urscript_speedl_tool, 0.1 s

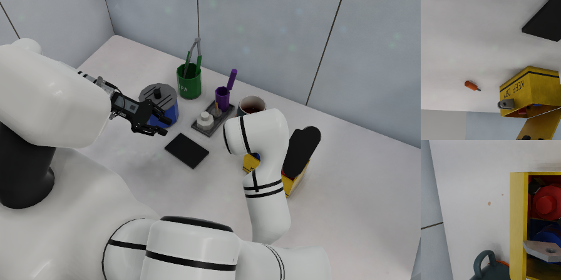R 119 661 496, 19 79 58, -50 59 -64, 46. L -110 636 503, 88 41 -24, 27 0 96, 27. Camera 835, 0 81 59, 100 0 0

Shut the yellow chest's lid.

speedl(in_tool([0.001, 0.077, 0.011, 0.23, 0.03, -0.02]), a=5) # right
rq_move(67) # right
speedl(in_tool([0.000, 0.000, 0.000, 0.00, 0.00, 0.00]), a=5) # left
rq_move(148) # left
